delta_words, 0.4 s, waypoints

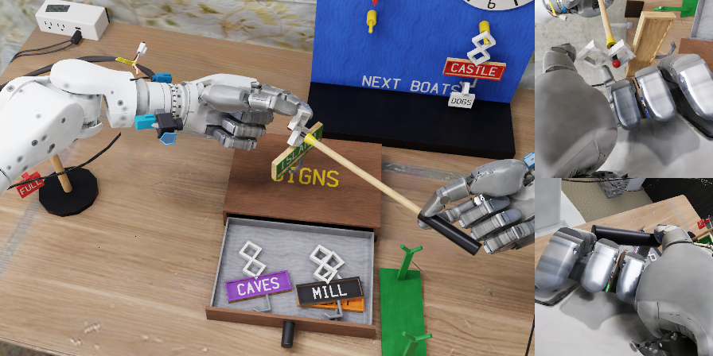R 192 629 418, -95 9 -29, -10 -99 3, 12, tips -39 -149 230, -39 -171 232, -15 -140 134, 6 -140 130, 26 -146 123. L 39 602 559, 82 -12 -55, 46 71 53, 38, tips -44 147 226, -43 195 227, -16 156 126, 5 157 121, 24 162 112. Camera 883, 0 80 60, 100 0 0

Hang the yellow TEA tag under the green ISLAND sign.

R right 0 tipaway 0 close 12t500500500i500501500r500500500 L left 21 up 4 away 17 tipaway 0 open 15t497494501i497508501
